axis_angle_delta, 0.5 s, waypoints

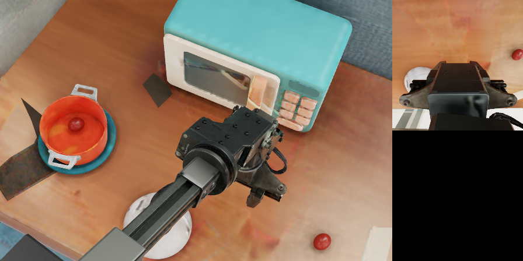R 313 -34 75, -1 -1 -100, 4 -100 1, 31. Camera 82 -108 768, 36 20 -91, 49 -87 0

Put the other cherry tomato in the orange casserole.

position: 1.0 -11.0 -1.4; rotation: 0.02 -0.05 -1.00 16.6; gripper: 3.3
